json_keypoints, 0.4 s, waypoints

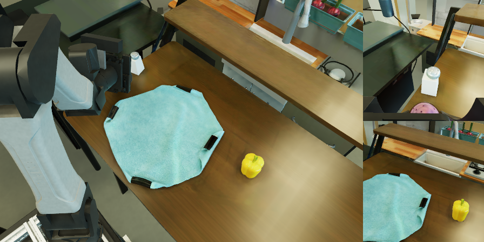R 301 301 39, 76 50 -42, 55 -84 -1, 47. Camera 68 -212 619, 37 41 -83, 74 -67 0
{"arm": {"points": [210.2, 240.7, 89.3, 283.0, 328.8, 39.7, 319.6, 272.9, 39.1]}}

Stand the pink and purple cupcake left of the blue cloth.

{"arm": {"points": [209.4, 239.1, 71.5, 292.9, 308.4, 19.2, 305.1, 290.4, 19.4]}}
